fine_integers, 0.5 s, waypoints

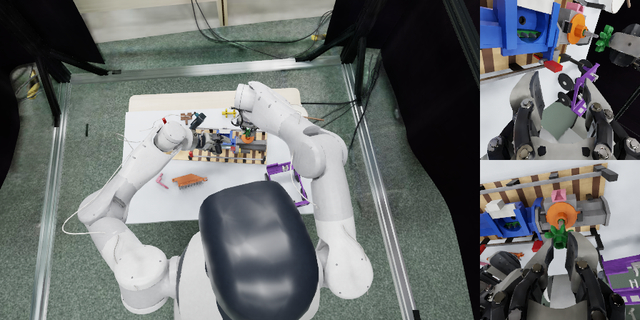R 518 -46 143, 4 1 -100, -25 -97 -2, 14. L 472 47 125, 13 -75 -64, 18 -62 76, 50. Camera 9 16 1235, 33 -2 -94, -5 -100 0
51780,-4593,14251,-30980,3916,-526,1386,47217,4705,12515,22536,2782,568,5019

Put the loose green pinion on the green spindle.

51871,-4725,13738,-30897,3941,135,0,47200,4682,12520,22535,2780,566,5082
